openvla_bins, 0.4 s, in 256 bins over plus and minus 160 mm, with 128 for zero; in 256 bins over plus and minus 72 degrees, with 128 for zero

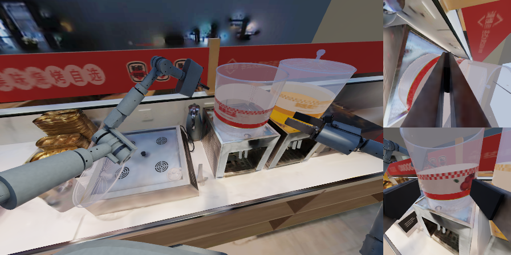R 413 -35 526, -63 -46 63, 77 -31 55, 85. L 81 -220 723, 70 9 71, 38 -89 -26, 0. Base. Head 9 38. Camera 755, -1 -79 -62

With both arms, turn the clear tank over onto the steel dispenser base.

130 130 126 128 128 128 243 125 127 127 128 128 128 0 128 128 128 128 128
